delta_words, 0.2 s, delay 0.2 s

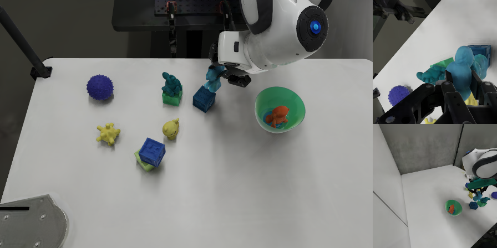R 83 634 491, -36 84 41, 64 54 -55, 28. Camera 836, 0 89 46, 100 0 0

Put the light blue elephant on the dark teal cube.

R left 23 down 24 away 10 tipaway 2 cw 2 close 27
